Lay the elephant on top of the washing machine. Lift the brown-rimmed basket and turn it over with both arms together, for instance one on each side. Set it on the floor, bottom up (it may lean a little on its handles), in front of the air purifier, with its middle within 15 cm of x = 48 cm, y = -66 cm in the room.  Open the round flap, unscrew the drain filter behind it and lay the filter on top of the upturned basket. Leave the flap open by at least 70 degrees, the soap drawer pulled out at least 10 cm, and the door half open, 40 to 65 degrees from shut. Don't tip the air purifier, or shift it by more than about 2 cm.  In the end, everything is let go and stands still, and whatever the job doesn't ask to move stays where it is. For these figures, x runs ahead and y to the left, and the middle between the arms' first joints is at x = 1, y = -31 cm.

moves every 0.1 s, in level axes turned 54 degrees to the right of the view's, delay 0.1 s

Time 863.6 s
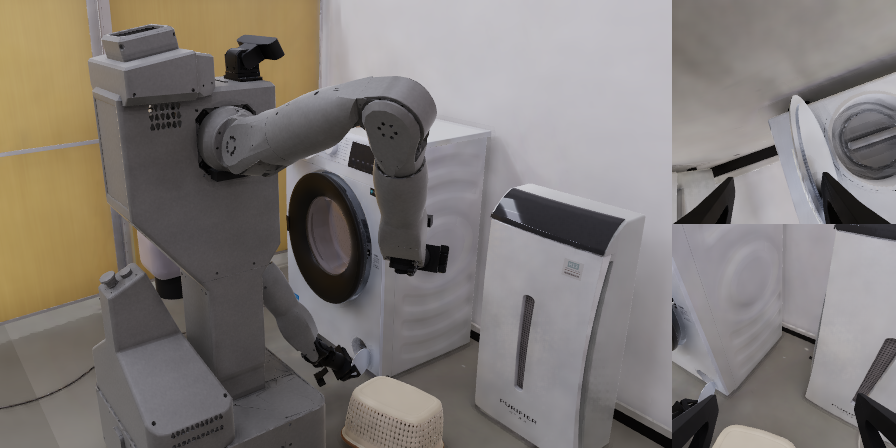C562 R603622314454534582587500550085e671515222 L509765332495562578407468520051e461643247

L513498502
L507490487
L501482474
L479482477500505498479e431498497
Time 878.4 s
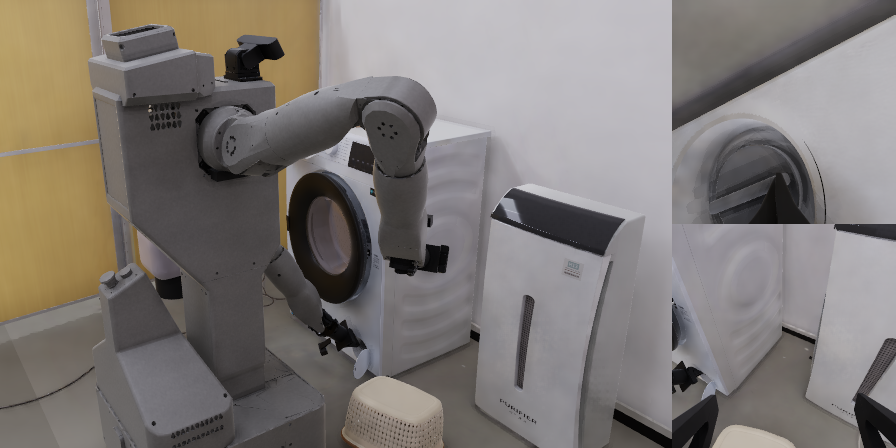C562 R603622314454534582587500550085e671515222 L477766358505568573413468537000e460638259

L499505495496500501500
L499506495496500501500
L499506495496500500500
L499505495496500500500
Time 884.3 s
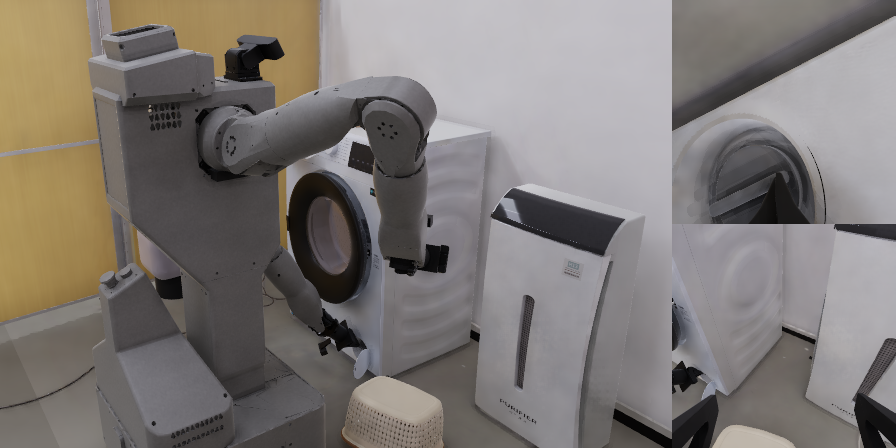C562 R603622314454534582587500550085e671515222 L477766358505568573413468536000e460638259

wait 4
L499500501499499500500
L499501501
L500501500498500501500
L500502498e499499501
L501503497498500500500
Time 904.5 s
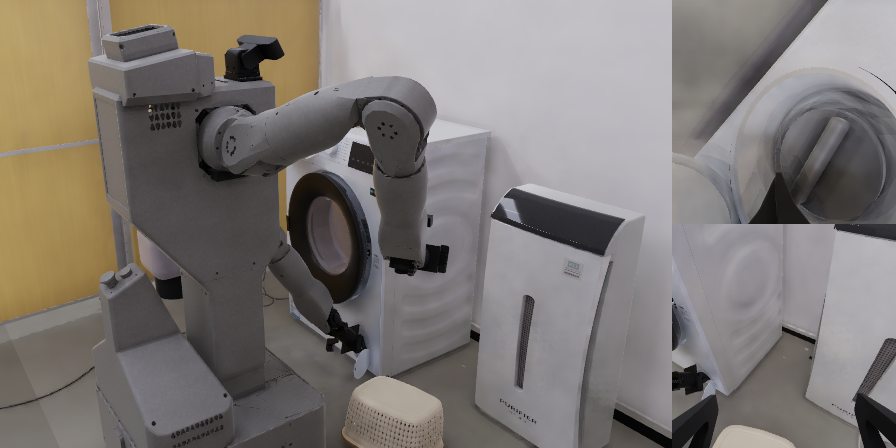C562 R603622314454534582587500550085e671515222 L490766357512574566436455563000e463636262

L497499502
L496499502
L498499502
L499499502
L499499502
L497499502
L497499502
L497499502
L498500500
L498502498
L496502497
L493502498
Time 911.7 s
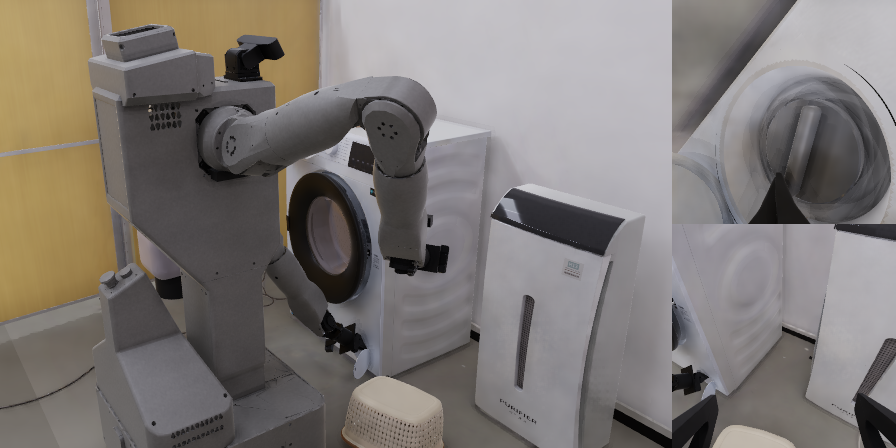C562 R603622314454534582587500550085e671515222 L488764358514565575436449557000e461637261

L496498504
L496498504
L496498504
L496498504
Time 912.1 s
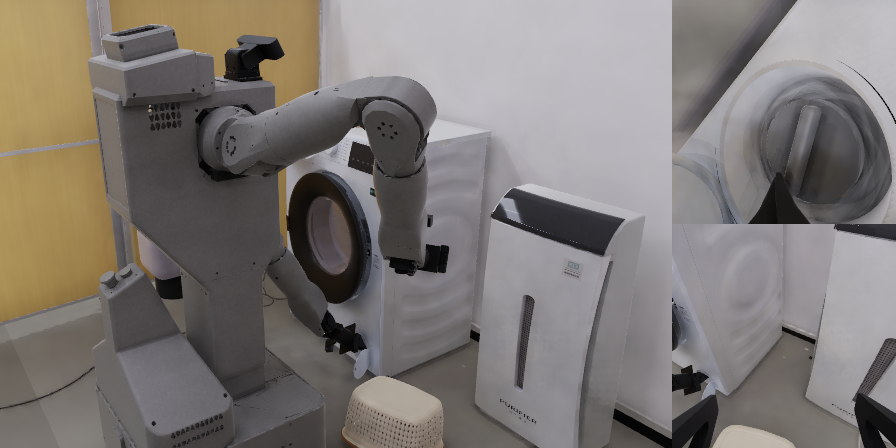C562 R603622314454534582587500550085e671515222 L489764358514565575436449557000e462637260

L496497504
L496498504
L496498504
L496498504
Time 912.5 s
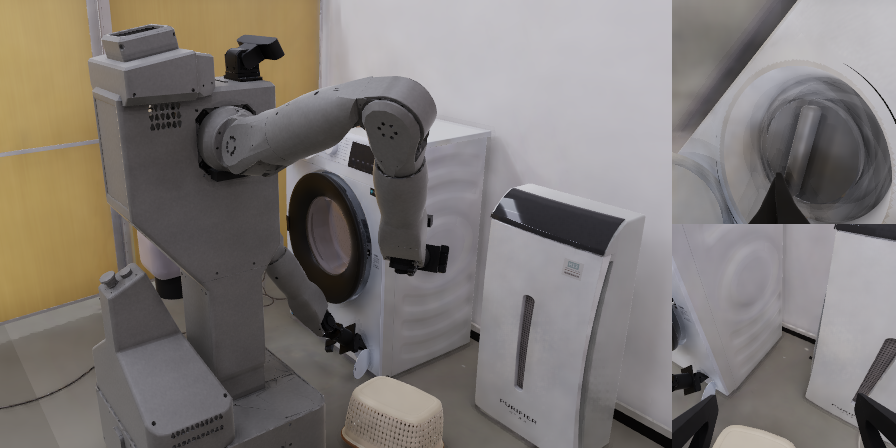C562 R603622314454534582587500550085e671515222 L489764358514565575436449557000e461637261

L495497504
L495498504
L495498504
L496498504
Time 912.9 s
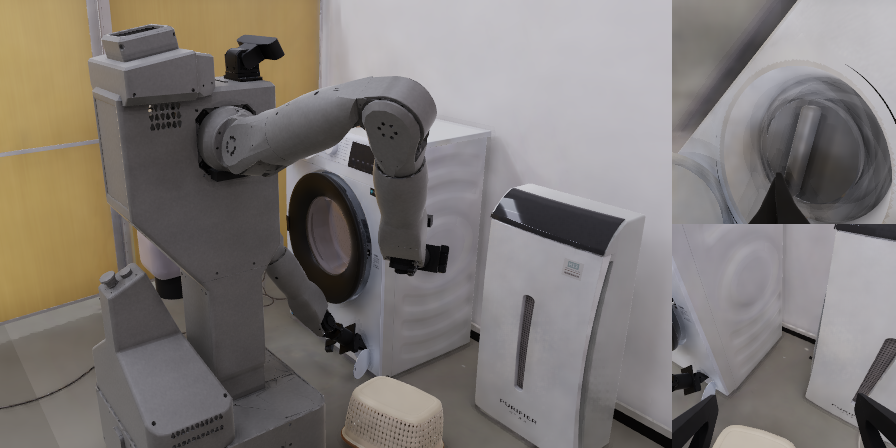C562 R603622314454534582587500550085e671515222 L489764358515565575436449557000e461637261

L495497504
L495497504
L496498504
L496498504
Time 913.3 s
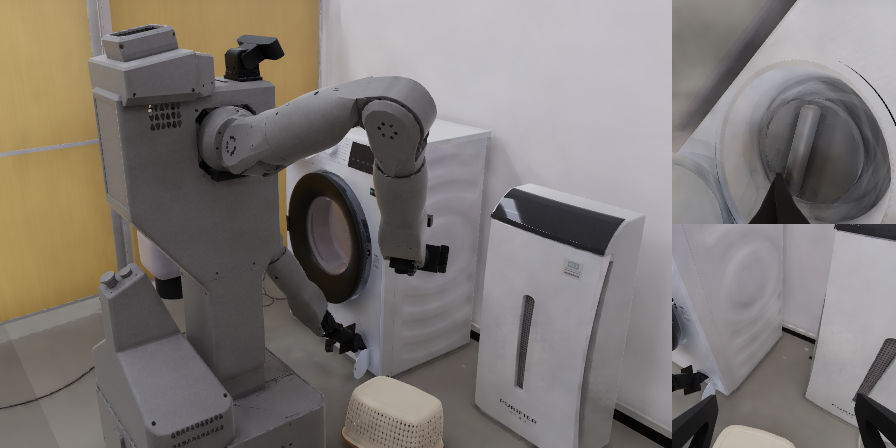C562 R603622314454534582587500550085e671515222 L488764358514565575436449557000e461637261

L496498504
L495498504
L496498504
L495497504502499500500
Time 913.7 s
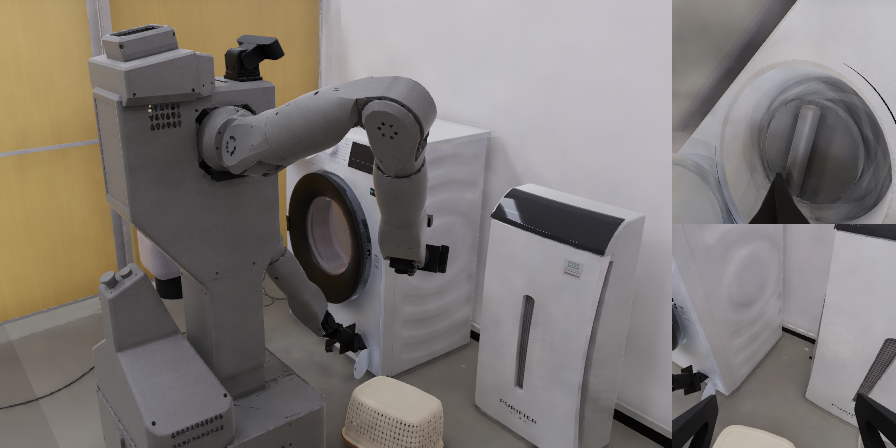C562 R603622314454534582587500550085e671515222 L489764358514565575436449557000e462637260

L495496504503499500500
L494496504503498500500
L494496504503498500500
L494496504503498499500
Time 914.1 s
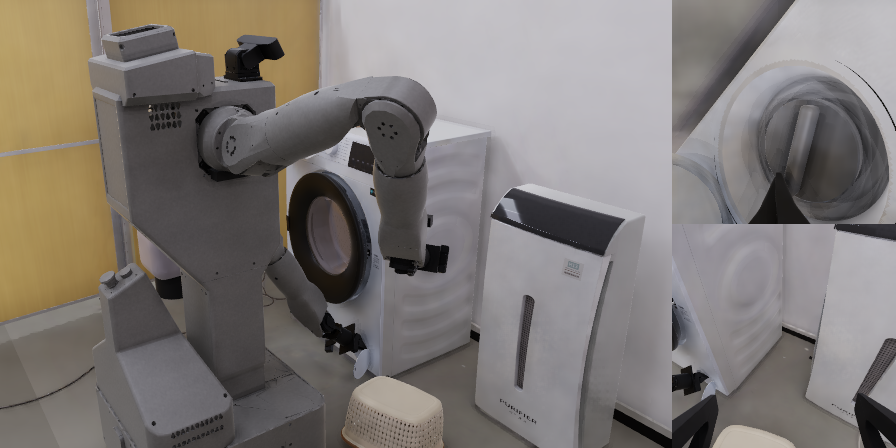C562 R603622314454534582587500550085e671515222 L488764358514564576436448556000e462638260

L494496504503497498500
L493496503503496497500
L493496503502496497500
L492497502502496496500
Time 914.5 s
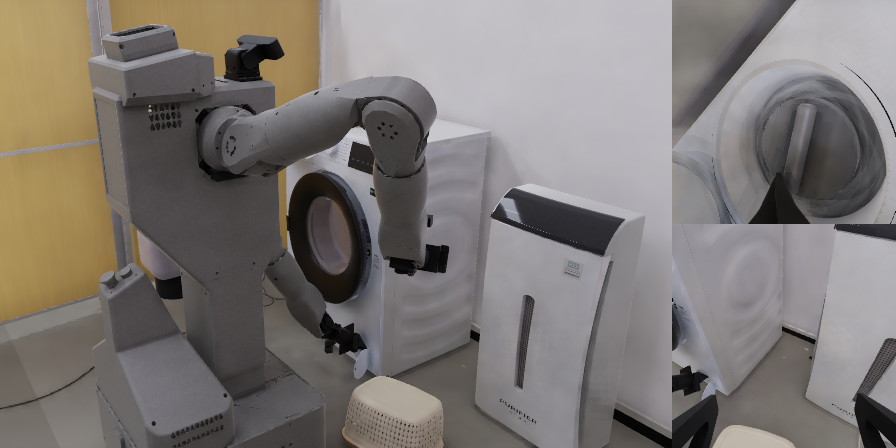C562 R603622314454534582587500550085e671515222 L488763358514562577433449553000e462638260

L492498501502497496500
L493499501501497498500
L494500501
L493500501
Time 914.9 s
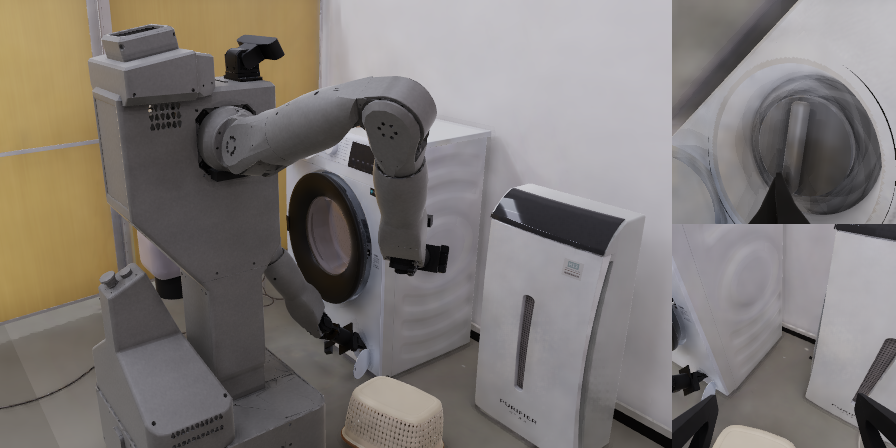C562 R603622314454534582587500550085e671515222 L488763358515560578430451551000e461638259

L494500501
L493500501
L494500501
L494500501
L493500501
L492500501500497499500
L491500501501496497500
L490499501501495495500
L489500500500494495500
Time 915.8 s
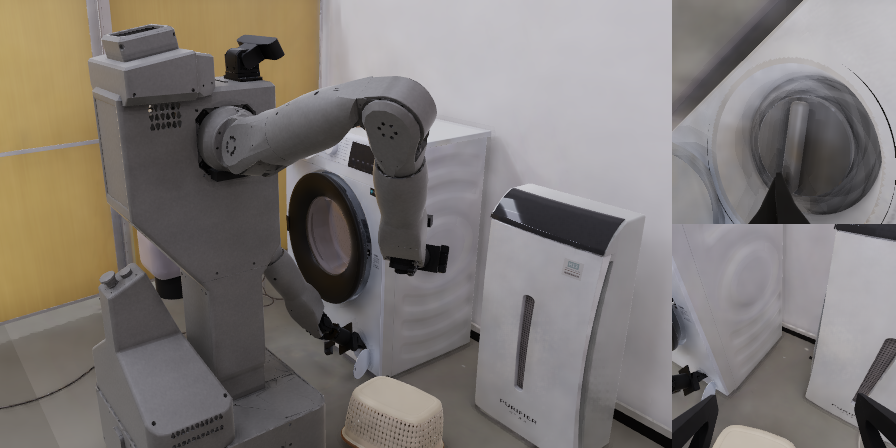C562 R603622314454534582587500550085e671515222 L488762358516559579427453549000e461638259

L489500500500494495500
L488501500500494494500
L487501500499494494500
L486502500499494495500
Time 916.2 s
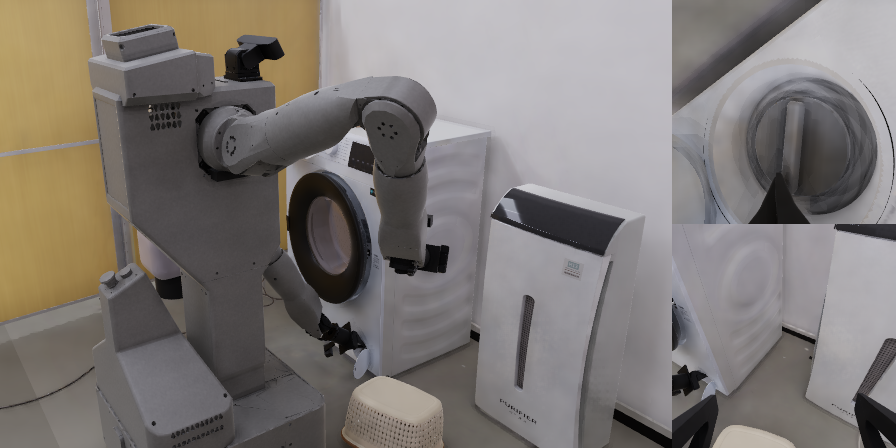C562 R603622314454534582587500550085e671515222 L487762358516558580420460544000e461639258

L487502500499496497500
L487502500500497500500
L488502500
L488502500
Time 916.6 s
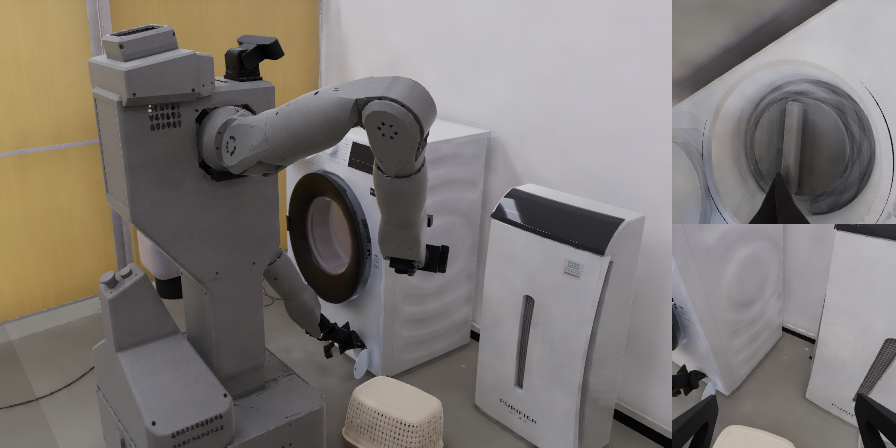C562 R603622314454534582587500550085e671515222 L487762358517557580417464543000e461639258

L488502500
L488502500
L488502500
L488502500
L489504497499498502500
L490506494498499503500
L494509490497500505500
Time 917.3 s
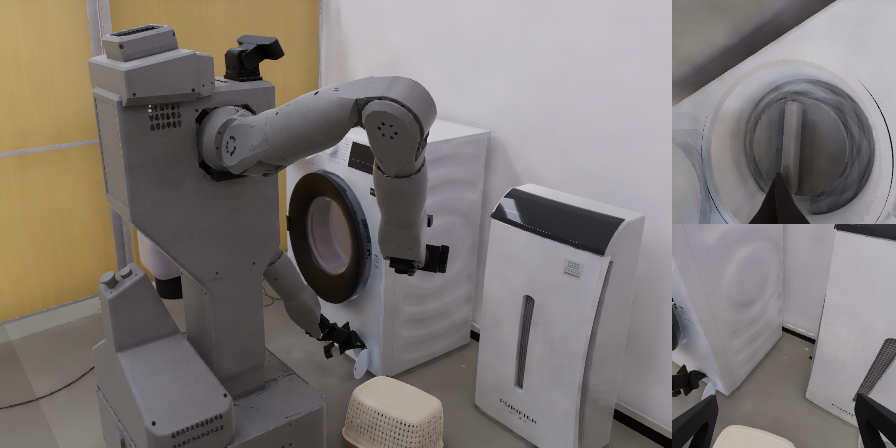C562 R603622314454534582587500550085e671515222 L487762358516557581417464542000e461639258

L499512487496502506500
L508513489492504505500
L515512492489504503500
L517506496493504500500
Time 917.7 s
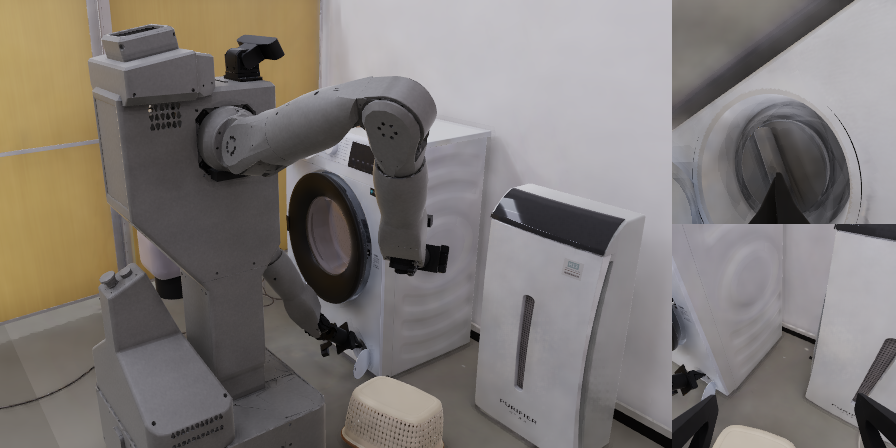C562 R603622314454534582587500550085e671515222 L482764357510562578420459543000e460639258

L516501498498503498500
L514500498500503498500
L515499499500503498500
L513497499501500494500
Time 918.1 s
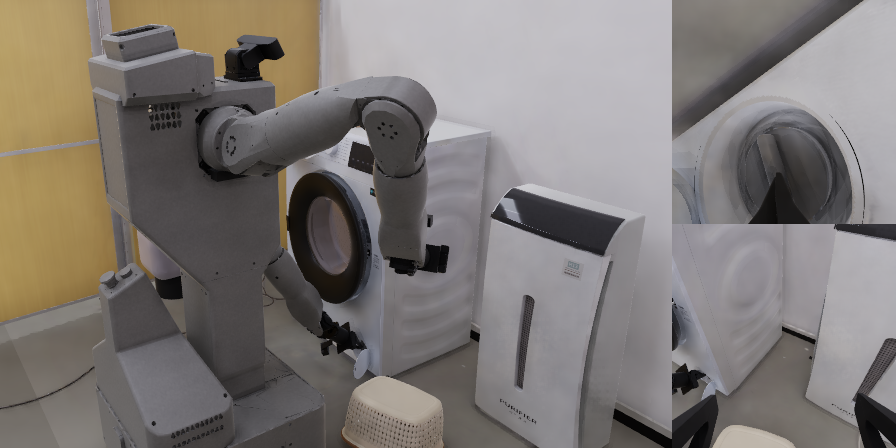C562 R603622314454534582587500550085e671515222 L482765357510565575421459546000e460638259

L510496499503497491500
L508496500503496489500
L507497499502496490500
L509501495499497491500
